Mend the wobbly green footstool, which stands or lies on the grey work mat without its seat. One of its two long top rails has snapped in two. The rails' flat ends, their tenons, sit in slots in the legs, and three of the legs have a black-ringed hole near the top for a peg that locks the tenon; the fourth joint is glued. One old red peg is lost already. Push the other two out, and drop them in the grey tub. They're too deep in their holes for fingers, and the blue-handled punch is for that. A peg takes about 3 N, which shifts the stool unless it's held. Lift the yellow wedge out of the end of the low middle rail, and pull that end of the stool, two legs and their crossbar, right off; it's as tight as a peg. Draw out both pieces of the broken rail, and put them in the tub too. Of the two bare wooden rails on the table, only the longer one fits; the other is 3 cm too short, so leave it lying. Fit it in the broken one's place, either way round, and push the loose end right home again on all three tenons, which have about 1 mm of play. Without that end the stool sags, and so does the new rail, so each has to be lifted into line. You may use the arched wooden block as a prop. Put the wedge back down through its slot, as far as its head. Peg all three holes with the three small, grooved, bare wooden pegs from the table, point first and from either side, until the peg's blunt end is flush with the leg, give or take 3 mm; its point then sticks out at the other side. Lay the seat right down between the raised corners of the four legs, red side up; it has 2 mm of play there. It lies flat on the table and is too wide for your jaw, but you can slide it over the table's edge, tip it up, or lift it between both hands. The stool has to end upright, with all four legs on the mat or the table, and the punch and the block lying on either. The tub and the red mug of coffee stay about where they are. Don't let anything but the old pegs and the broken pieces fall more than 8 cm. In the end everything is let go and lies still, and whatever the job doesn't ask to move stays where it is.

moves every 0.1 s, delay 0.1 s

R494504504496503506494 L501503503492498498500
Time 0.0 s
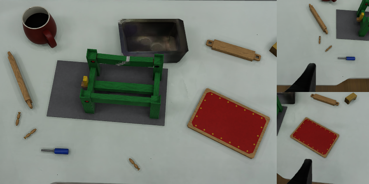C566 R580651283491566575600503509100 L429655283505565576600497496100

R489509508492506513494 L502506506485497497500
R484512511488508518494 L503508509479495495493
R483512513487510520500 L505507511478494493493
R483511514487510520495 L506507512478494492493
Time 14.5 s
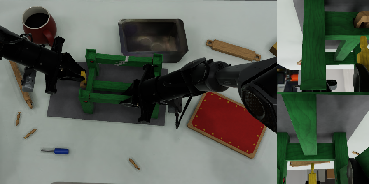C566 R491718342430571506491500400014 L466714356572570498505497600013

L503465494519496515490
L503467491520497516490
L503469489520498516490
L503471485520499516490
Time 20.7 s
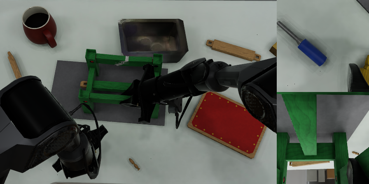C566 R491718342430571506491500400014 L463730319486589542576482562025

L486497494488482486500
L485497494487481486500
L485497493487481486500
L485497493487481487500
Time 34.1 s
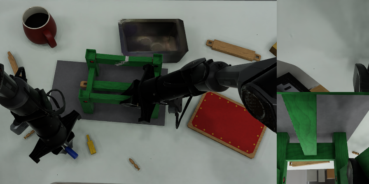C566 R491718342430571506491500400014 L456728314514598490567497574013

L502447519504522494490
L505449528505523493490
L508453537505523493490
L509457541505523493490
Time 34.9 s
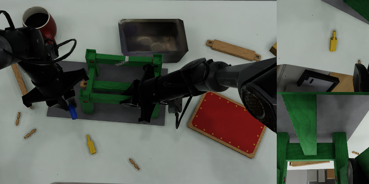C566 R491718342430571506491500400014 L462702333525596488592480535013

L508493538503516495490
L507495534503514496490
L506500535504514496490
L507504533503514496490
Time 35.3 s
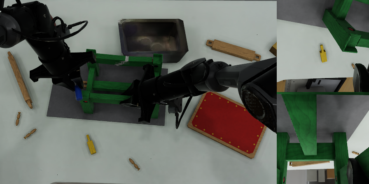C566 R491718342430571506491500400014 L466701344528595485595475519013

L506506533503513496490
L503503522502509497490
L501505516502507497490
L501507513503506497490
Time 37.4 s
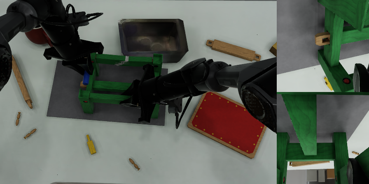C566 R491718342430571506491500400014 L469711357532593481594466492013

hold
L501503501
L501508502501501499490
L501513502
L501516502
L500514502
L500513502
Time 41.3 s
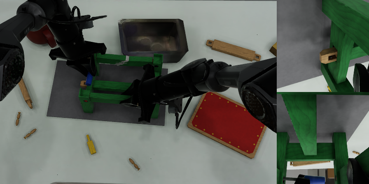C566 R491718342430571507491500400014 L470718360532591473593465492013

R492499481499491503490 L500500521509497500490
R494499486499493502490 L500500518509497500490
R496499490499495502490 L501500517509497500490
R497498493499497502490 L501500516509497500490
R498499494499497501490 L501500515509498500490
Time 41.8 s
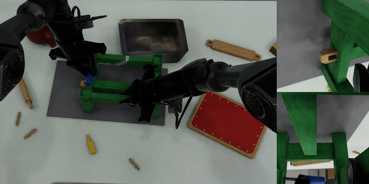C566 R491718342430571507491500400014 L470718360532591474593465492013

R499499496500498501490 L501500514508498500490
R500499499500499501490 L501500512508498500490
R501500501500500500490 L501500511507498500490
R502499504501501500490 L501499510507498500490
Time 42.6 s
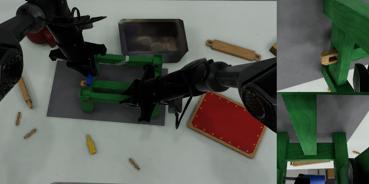C566 R491718342430571507491500400014 L470719360532592477593465492013

R502500503 L501499510505499500490
R502500503 L501499509505499500490
R502500502 L501499509504499500490
R502500502 L501499508503499500490
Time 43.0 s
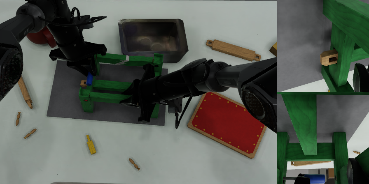C566 R491718343430571507490500401014 L471719361532592478593465491013

R502500501 L500499506
L500499506
L500499505
L500498505
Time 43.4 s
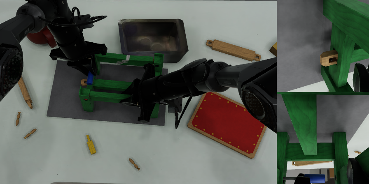C566 R491718343430571508489500401014 L471719361532592479593465491013

L500499504
L499499503
L499499502
L499499502
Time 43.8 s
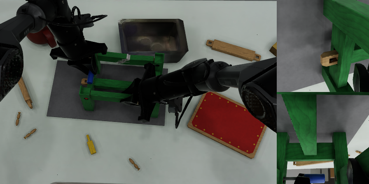C566 R491718343430571508488500401014 L471719362532592480593465491013

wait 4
L499499500501500500490
L497498500502500499490
R497499496500498501490 L497498504
R495499492500496501490 L498498507
R495499489499495501490 L498498510
R493499487499494501490 L498498512
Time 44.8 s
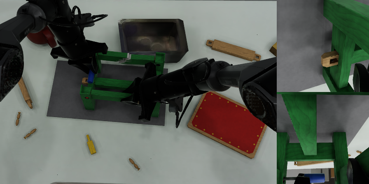C566 R491718344430571509488500401014 L471719362532593480593465490013

R491499483499493502490 L497498514
R490499481498493502490 L497499508
R489499479498492503490 L498499507
R488499476498491503490 L498499510
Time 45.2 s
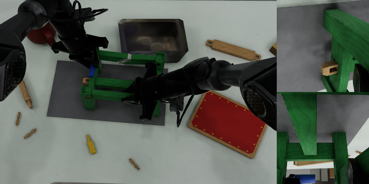C566 R492718344430571508489501401014 L472719366533592481593465490013

R488499476498491503490 L497499510
R488499476498491503490 L497499509
R487499476498491503490 L496500509503499500490
R487499476498491503490 L496500509503499501490
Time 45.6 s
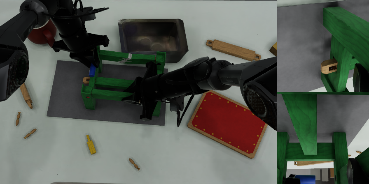C566 R492718344430571508489500401014 L472718366533592478593464491013

R489499481499492502490 L497500506503499501490
R491499485499494502490 L497500504504499500490
R492499487499495502490 L497500503504499500490
R493499488499495501490 L497500502503500500490
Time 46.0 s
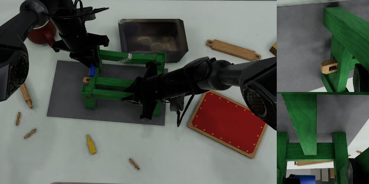C566 R492718344430571508489500401014 L472719366533592479593465491013

R494499491500497501490 L497500500
R495499494 L497500499
R496499496500499500490 L497500497
R497499499 L498499496
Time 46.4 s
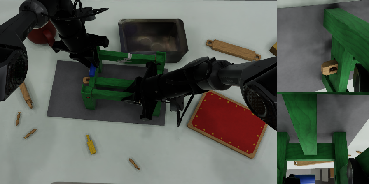C566 R492718344430571508489500401014 L472719366533592481593465490013

R497499498 L498499496
R497499498 L498499496
R497500497 L498499496
R497500497 L498499496
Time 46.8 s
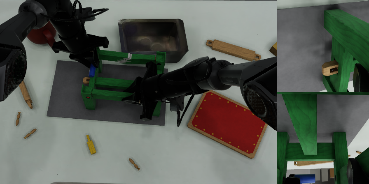C566 R492718344430571508489500401014 L472719366533593482593465490013

R497500497 L498499496
R497500497 L498499496
R497500497 L498499496
R497500497 L498499497
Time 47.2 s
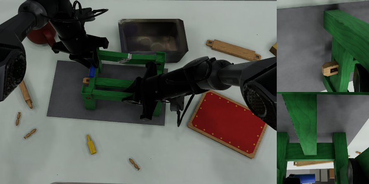C566 R492718344430571508489501401014 L472719366533593483593465490013

R497500498 L499499497
R498500498 L499499497
R498500498 L499499498
R498500498 L499499498
R498500498 L499499498
R498500498 L500499498
R498500498
R498500499
R498500499
R498500499
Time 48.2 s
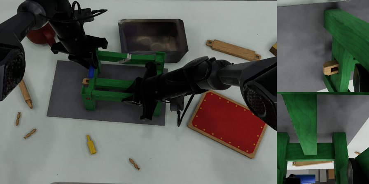C566 R492718344430571507490501400014 L471719366533593482593465490013

R498500499
R498500499
R498500499
L500500497
L500500493501500501490
L500500491
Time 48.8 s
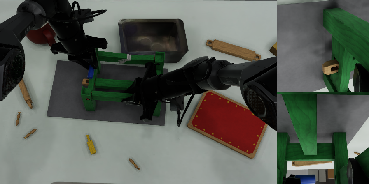C566 R492718344430571507491501400014 L471719365533593482593465490013

L501501490
R499500501499503501490 L501502489500500500490
R499500501499504501490 L501502487
R499500502498505501490 L502502489
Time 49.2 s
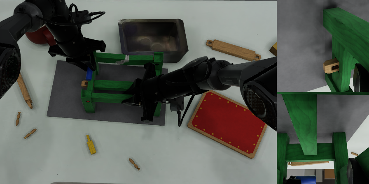C566 R492718343430571506494502400014 L470718363532593484593466490013

R499500503498505500490 L503503489499500500490
R499500504497506500490 L503503487
R499500504497506500490 L503503487
R500500505497506501490 L504503486
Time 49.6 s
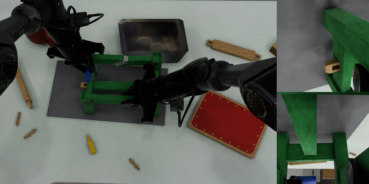C566 R491718342430571506496503400014 L469718362532594487594467490013

R500500505497507501490 L504504484497499500490
R500500505497507500490 L505504484497499500490
R500500506497507500490 L505504486496500499490
R500500507496508500490 L506504488496501499490
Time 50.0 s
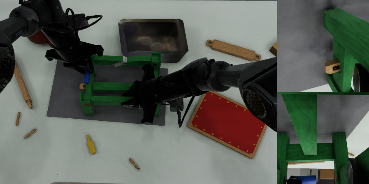C566 R491718341430571505497504400014 L469718361532594489594467491013

R501500507496508500490 L506504488495501499490
R501500507496508500490 L506504488495501499490
R501500506496507500490 L506504488495501499490
R502500507497506500490 L506503488496501499490
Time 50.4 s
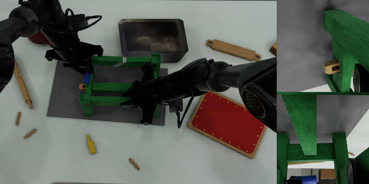C566 R491718341430571505496503400014 L469718361532594489594467491013

R503500508499505500490 L506502490496501500490
R504500508500504500490 L505502491497501500490
R503500506 L504501494
R503500504 L502501495
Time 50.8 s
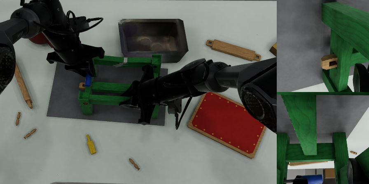C566 R490718342430571506492500400014 L470718359532594487594466492013

R502500502 L501500498
R502500502 L498502502
R502500502 L496503504
R502500502 L496503504
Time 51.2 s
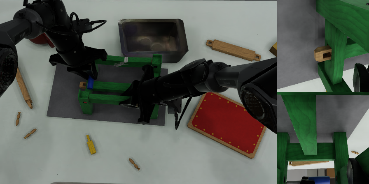C566 R490718342430571506491500400014 L471718357533593484593466491013

R502500502 L496502504
R502500501 L496502504
R502500501 L497502502
R502500501 L498501501
R502500501
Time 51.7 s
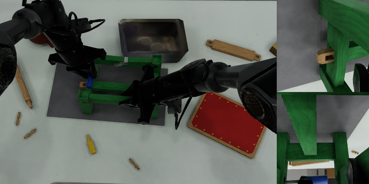C566 R490718342430571506491500400014 L471718358533593485594466492013

R502500501
R502500501
R502500501 L497501498
R502500501 L495502496498500500490
L493502495
L495501497
R502500501 L498500497
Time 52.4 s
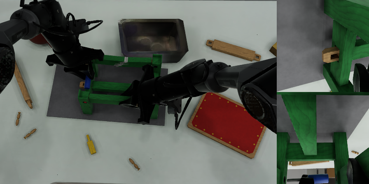C566 R490718342430571506491500400014 L469719358532593485594466492013

R502500501 L500499498
L501499498
L501499498
R502500501 L501499499
L501498499
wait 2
R502500501
hold
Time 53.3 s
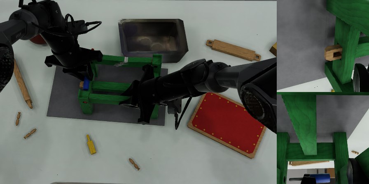C566 R490718342430571506491500400014 L468719357532593484594466492013

R502500501
R502500501
hold
L503489499
L505477498
L503469497
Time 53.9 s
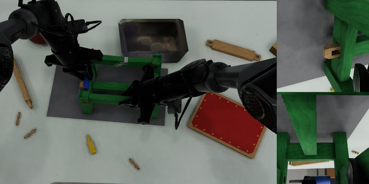C566 R490718342430571506491500400014 L469717357533593484594466492013

L500466495
L492468480498499496490
L487469466497499492490
L486474459497499489490
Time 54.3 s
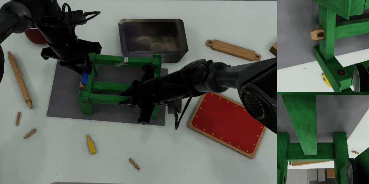C566 R490718342430571506491500400014 L469705354534592484593464491013

L487478460498499488490
L489481464499499489490
L491484464500499489490
L491487464501499489490
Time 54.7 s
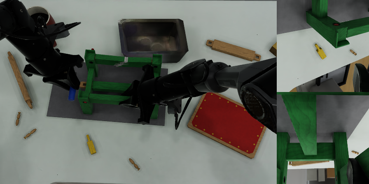C566 R490718342430571506491500400014 L464697340545587481588453492013

L491489463501499489490
L495502465500498489490
L499514466500498488490
L501520472500498490490
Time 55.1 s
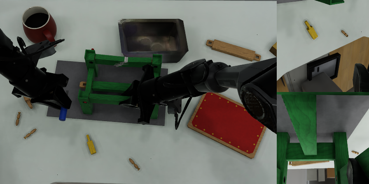C566 R490718342430571506491500400014 L461694327556581480581442493013

L504528488501498490490
L507535503501498490490
L509540509500498490490
L507531508499498493490
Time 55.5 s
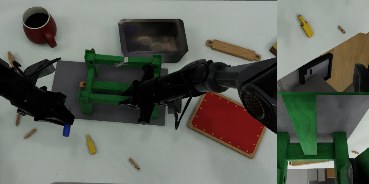C566 R490718342430571506491500400014 L463702322565573480574433493013

L506525511500499495490
L505522513500499495490
L504521512500499495490
L504519510499498496490
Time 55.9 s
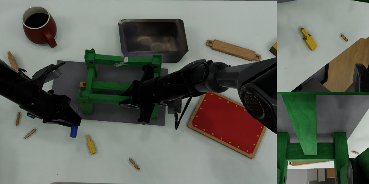C566 R490718342430571506491500400014 L465710324569569480569428493013

L503515508499498497490
L503512506499498497490
L502511505499499497490
L502511505499499497490
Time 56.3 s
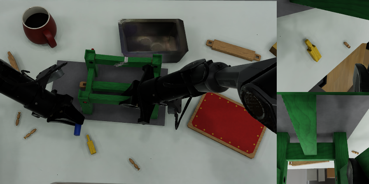C566 R490718342430571506491500400014 L466714326571567480567426493013

L502510505499499497490
L503509504499499497490
L502507503498499497490
L501505501498499498490
